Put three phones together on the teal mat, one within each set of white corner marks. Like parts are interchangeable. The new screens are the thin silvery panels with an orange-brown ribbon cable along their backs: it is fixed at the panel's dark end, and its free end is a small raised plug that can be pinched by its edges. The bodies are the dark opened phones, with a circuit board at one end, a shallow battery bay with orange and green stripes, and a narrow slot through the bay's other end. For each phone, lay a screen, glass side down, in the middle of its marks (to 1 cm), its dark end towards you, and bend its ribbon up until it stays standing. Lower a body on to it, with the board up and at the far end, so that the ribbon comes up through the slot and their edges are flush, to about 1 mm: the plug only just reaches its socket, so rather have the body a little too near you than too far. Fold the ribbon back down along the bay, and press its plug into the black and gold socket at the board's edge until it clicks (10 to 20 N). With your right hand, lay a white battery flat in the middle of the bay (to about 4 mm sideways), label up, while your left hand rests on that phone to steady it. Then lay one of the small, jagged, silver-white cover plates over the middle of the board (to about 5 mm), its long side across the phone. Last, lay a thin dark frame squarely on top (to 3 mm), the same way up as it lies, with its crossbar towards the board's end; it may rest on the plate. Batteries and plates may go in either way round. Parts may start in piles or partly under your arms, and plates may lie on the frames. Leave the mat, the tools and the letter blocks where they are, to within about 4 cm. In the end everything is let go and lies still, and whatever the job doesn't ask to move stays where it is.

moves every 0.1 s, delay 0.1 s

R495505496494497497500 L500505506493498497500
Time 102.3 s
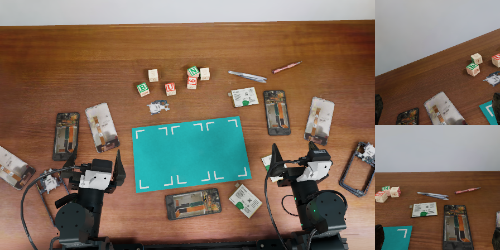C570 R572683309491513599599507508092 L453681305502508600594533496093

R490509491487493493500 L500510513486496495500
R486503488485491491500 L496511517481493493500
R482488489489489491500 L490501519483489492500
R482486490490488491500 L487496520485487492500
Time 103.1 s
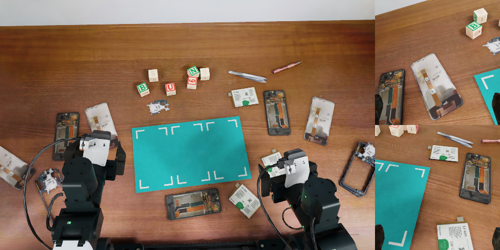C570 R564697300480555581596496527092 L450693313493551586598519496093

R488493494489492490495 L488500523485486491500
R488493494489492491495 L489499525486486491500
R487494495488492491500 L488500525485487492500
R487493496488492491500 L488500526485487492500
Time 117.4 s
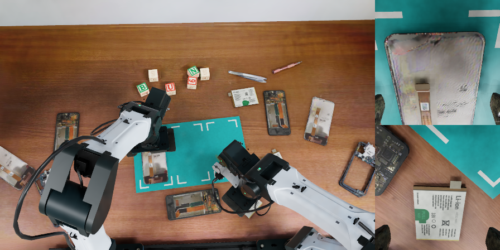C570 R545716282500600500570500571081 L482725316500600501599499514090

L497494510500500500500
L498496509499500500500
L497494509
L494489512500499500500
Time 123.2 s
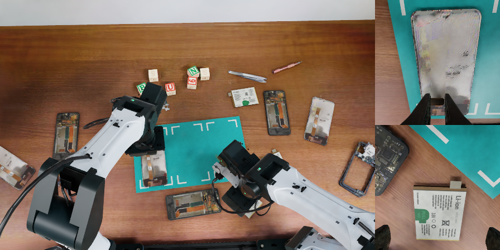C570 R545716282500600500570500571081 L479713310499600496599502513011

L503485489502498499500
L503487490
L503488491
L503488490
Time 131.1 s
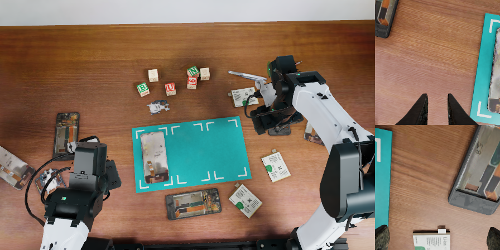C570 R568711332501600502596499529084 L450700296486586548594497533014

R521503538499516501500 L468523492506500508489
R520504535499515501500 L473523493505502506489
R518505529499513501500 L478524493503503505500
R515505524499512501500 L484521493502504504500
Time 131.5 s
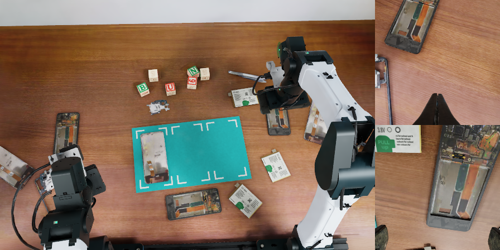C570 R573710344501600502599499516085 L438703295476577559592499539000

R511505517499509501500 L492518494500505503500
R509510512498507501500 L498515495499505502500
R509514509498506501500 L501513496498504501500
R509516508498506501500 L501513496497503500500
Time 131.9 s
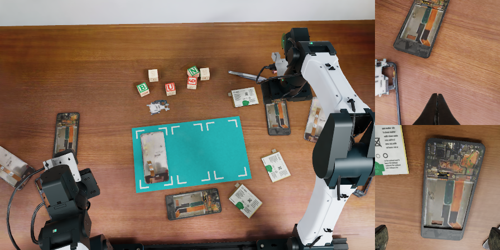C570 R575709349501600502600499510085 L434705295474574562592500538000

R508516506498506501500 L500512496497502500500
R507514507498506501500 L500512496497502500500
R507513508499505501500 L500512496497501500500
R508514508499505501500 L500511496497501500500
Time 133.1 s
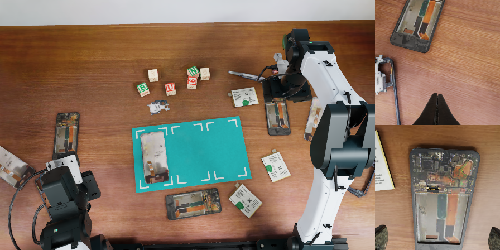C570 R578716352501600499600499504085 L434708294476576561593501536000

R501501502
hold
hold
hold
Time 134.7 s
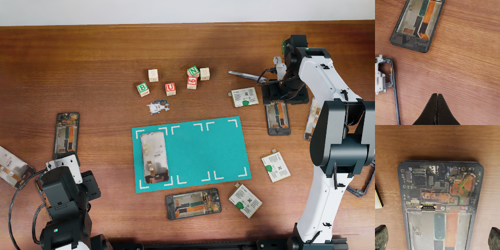C570 R578722354500600502600500502085 L434708294476576561593501536000

R500514494
R500515492498500500500
R500516490
R500515488496500500500
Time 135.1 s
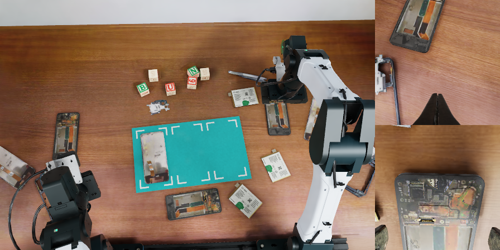C570 R579724355500600504600500502085 L434708294476576561593501536000

R500512487495500500500
R500510488496500500500
R500508489496500500500
R500508489496500500500
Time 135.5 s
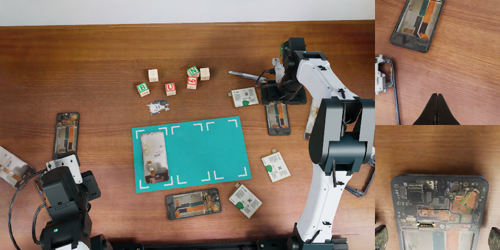C570 R579726355500600504600500502085 L434708294476576561593501536000

R500508489496500500500
R500506490497500500500
R500504494
R500502497
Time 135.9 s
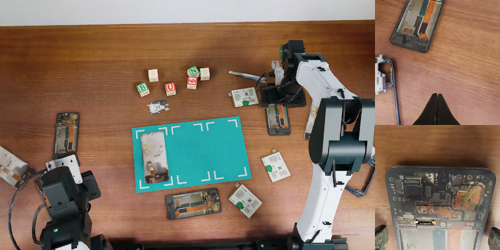C570 R579727353500600501600500502085 L434708294476576561593501536000

R500502497
R500502497499500500477
R500502497499500500477
R499502497499500500488
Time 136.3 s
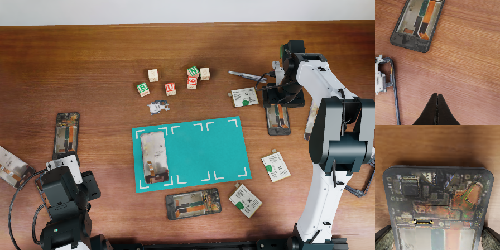C570 R579727353500600501600500502072 L434708294476576561593501536000

R499502497499500500494
R499502497499500500494
R499502497499500500494
R499483505504500500504
R499464514508500500500
R489447509507498500500
R479429508508497500500
R482433516512498500500
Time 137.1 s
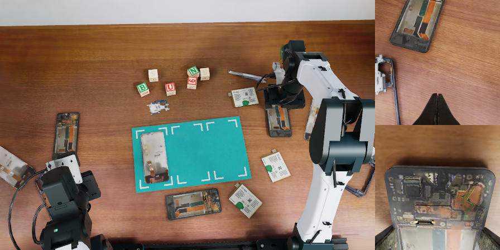C570 R579725350500600497600500501069 L434708294476576561593501536000

R472447513512497501500
R467466498507498501500
R461476487502498501500
R468478487
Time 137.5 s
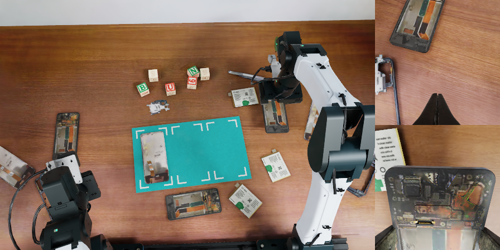C570 R571716350500600500600500504069 L434708294476576561593501536000

R467474491504499502500
R464470493506499502500
R458468493507499502500
R453467492507498503500
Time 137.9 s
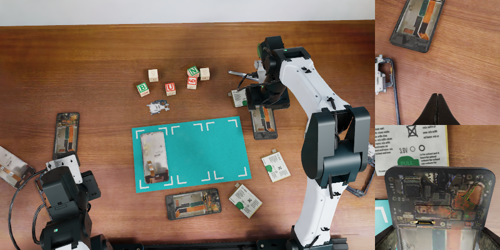C570 R563715345500600497600500505069 L434708294476576561593501536000

R454468492507499503500
R456468491506499503500
R456466493507499503500
R454464496509499504500
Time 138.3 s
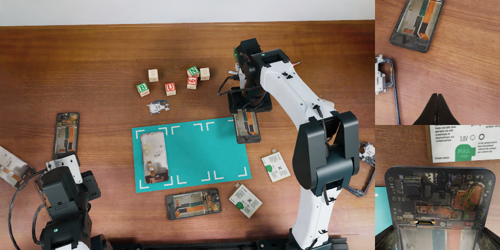C570 R548711341499600498600501509069 L434708294476576561593501536000

R452460501511499505500
R463460505511500505500
R463464502509500505500
R461470497507500504500
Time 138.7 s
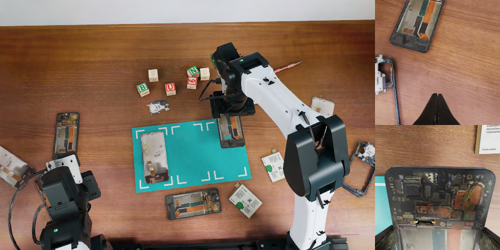C570 R537709337498600499599502511069 L434708294476576561593501536000

R454474493505499503500
R450471493506498504500
R451471494506499504500
R452473493506499504500
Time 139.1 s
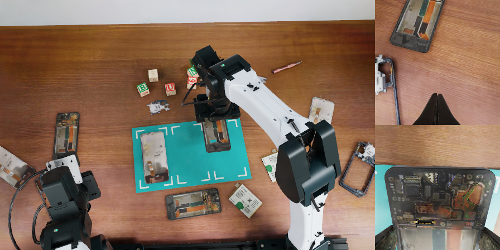C570 R525705333497600500599503513069 L434708294476576561593501536000

R465479496505500503500
R465481495504500503500
R462481494504500503500
R454480492505499503500
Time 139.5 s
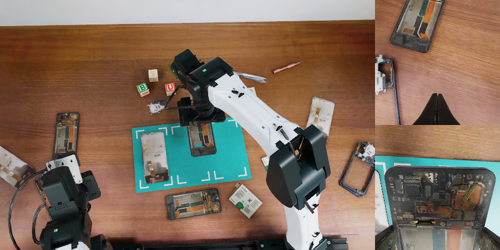C570 R514701329496600501599504514069 L434708294476576561593501536000

R464482495505499503500
R464483495505500503500
R462484494504501502500
R454484491504501503500
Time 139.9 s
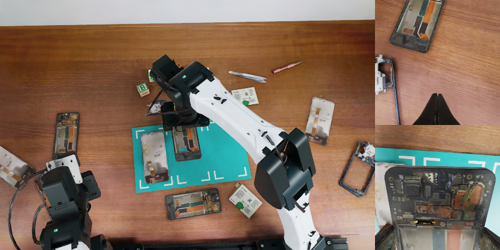C570 R503700325495600501599505515069 L434708294476576561593501536000

R452485489505500503500
R458485491505501502500
R465486494504502502500
R471487498505502502500
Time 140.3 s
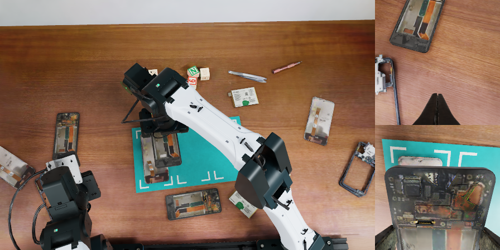C570 R491699321494600501598506516069 L434708294476576561593501536000

R475487499505501502500
R481486500505501502500
R485490500505500502500
R489493501505500501500
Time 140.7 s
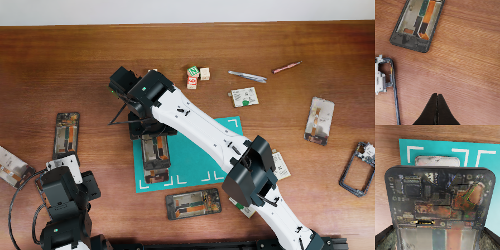C570 R484699320494600501599506514069 L434708294476576561593501536000

R491496500505499501500
R491497500504499500500
R491499499504499500500
R492500499504499500500
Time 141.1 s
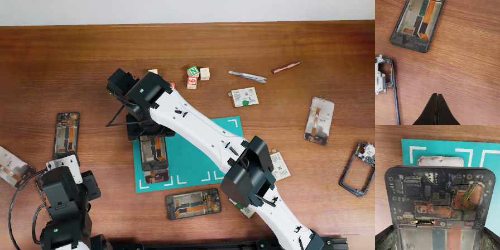C570 R483700319494600501599506514069 L434708294476576561593501536000

R493497500504499500500
R495496500504499500500
R495495500504499500500
R496495500504499499500
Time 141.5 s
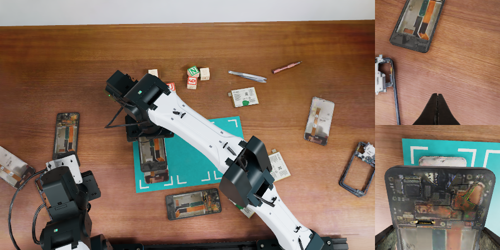C570 R482701319494600501599506514069 L434708294476576561593501536000

R496495500504499500500
R495494500504499500500
R496495500503499500500
R497494501
R498494502
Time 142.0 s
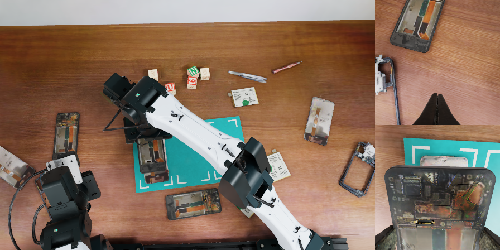C570 R481702318495600502599505515069 L434708294476576561593501536000

R499495502
R499497501
R499498500
R499498500
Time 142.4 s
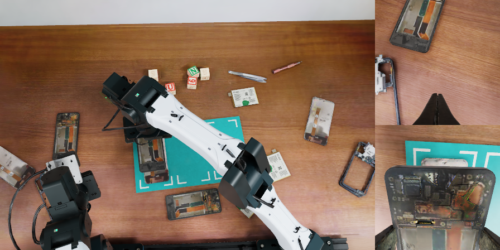C570 R481701319495600504599505515070 L434708294476576561593501536000

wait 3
R501502501
R502504502499500499500
R503505502
R503508503
R504510503499501499500
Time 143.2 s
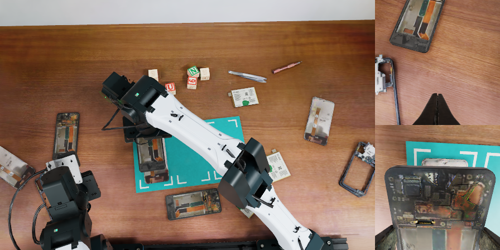C570 R481701319495600504599505515070 L434708294476576561593501536000

R504510502
R505510501
R506509501
R505509501
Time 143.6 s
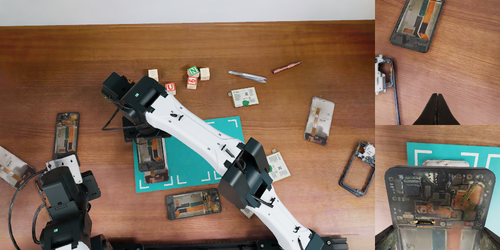C570 R480701319494600504599505515070 L434708294476576561593501536000

R505508501
R505508501
R505506501
R503503501
R502500501
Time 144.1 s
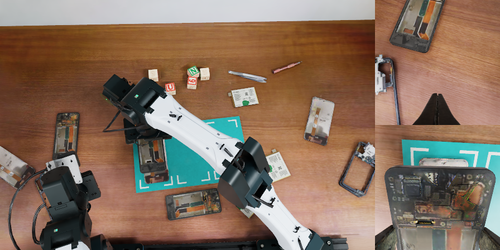C570 R481703319496600503599504515070 L434708294476576561593501536000

R501499502
R501499502
R501498502
R501498502
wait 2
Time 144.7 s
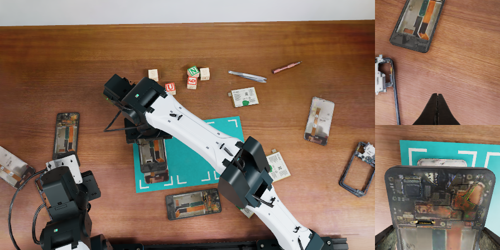C570 R482704319496600503599503514070 L434708294476576561593501536000

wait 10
R500506499499499499500
R500513499498499497500
R498511495499498498500
R495509490500497499500
R497517489499498498500
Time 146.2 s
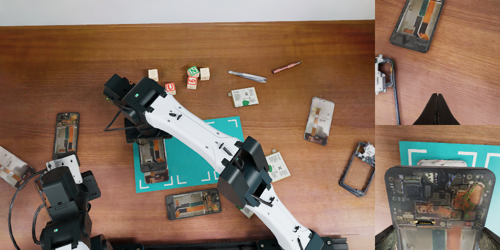C570 R481704319496600503599503514070 L434708294476576561593501536000

R500524490499499497500
R500525491
R502524490499499497500
R502520490499499497500
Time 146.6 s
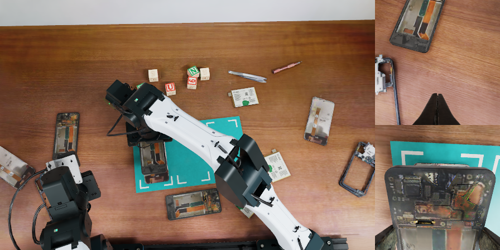C570 R481711319497600502599503514070 L434708294476576561593501536000

R501516491
R500515491
R500513490
R500511490500500498500
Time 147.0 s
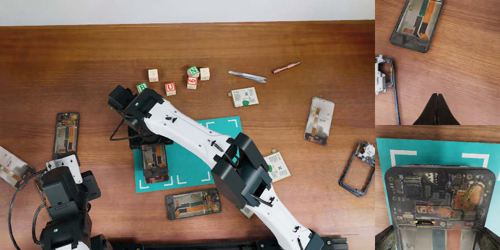C570 R482716319498600501599502514070 L434708294476576561593501536000

R499510490
R499511490
R499511490
R500508490
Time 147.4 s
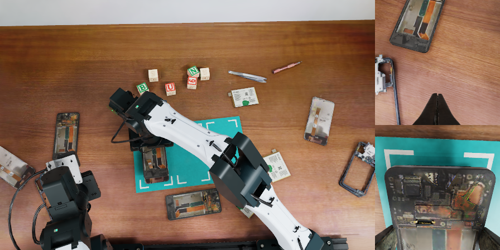C570 R482720318498600501599501513070 L434708294476576561593501536000

R500506491
R499504491
R499503492
R499503492
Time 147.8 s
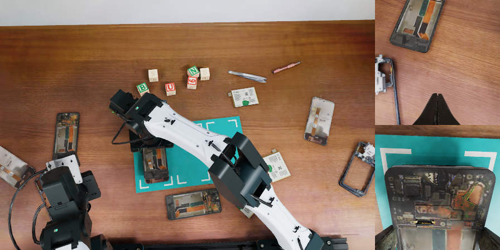C570 R482721318499600501599501513070 L434708294476576561593501536000

R499503492
R499502493
R500500497
R500498500
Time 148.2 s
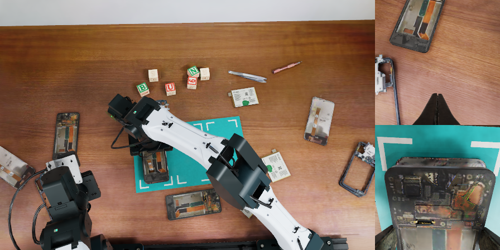C570 R482722316500600500599500514070 L434708294476576561593501536000

R500496501
R500496501
R500496501
R500496501
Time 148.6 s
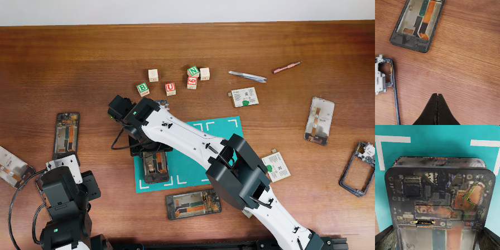C570 R482722316501600501599499514070 L434708294476576561593501536000

R499496501
R499497501
R499497501
R500498501
hold
R500502501
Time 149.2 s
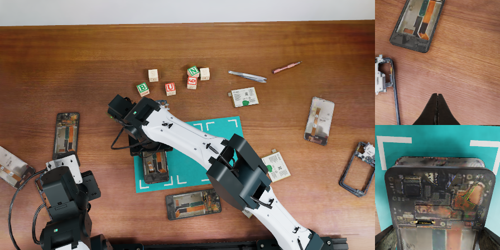C570 R482722316500600501599500514070 L434708294476576561593501536000

R500506501
R500508500
R502511499
R502512499
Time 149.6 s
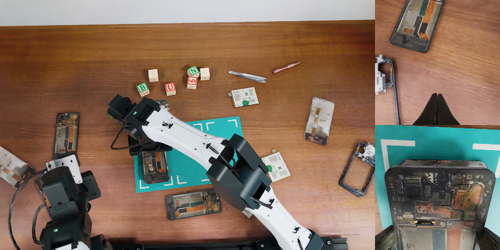C570 R481722316499600502599500514070 L434708294476576561593501536000

R503513499
R502510499
R503509499
R503508499
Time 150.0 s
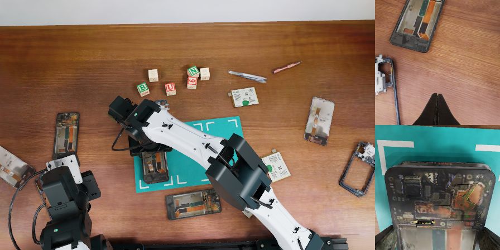C570 R481724316499600502599501514070 L434708294476576561593501536000

R503508499
R503507499
R502507499
R502507499
R502506500
R502506500
R502506500
R502506499
R501505499
R501505499
R501504500
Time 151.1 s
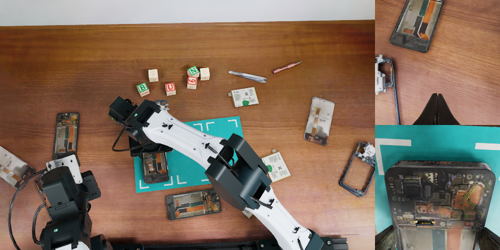C570 R482724316499600502599501514070 L434708294476576561593501536000

R501504500
R500504499
R500503499
hold
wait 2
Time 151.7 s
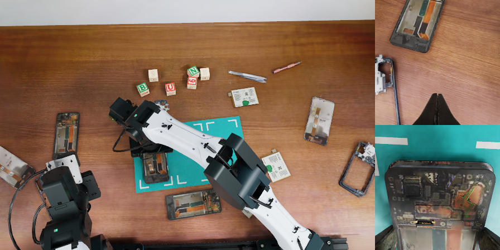C570 R482725316500600501599500514070 L434708294476576561593501536000

hold
R500500501501500499500
R500501501
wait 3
R500498501
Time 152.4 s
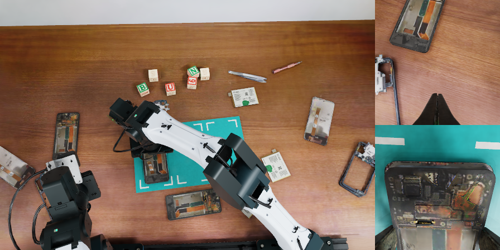C570 R482726316501600501599499514070 L434708294476576561593501536000

R500498501
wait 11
R499498500
R498498500
R498498500
R498498501
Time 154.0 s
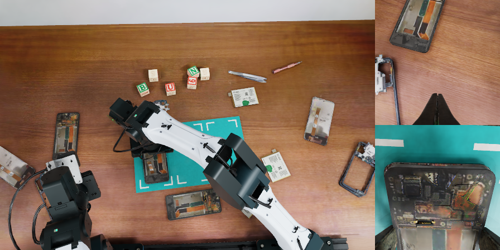C570 R482726316501600502599499514070 L434708294476576561593501536000

R498499500
R498499500
R498499499
R498499500
R498499500
R498499500
hold
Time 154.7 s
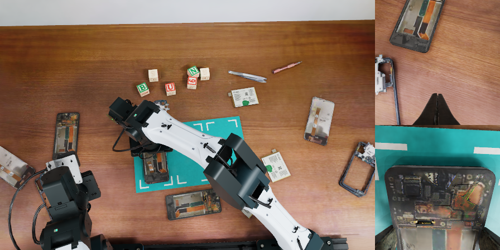C570 R482726317501600503599499514070 L434708294476576561593501536000

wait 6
R500501499
hold
hold
R500501498
R500501499
hold
hold
hold
hold
hold
R501502498
R501502498499500499500
R502502497
R501502498
hold
hold
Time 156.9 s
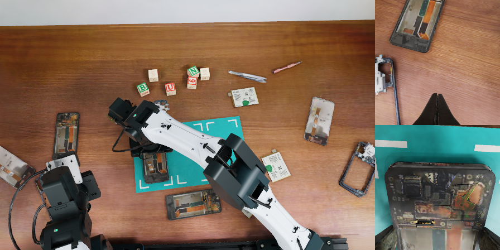C570 R482726316501600502599499514070 L434708294476576561593501536000

hold
R500500500
hold
R500499500500500500521
R499498501500500500521
R500499501500500500512
R500500500
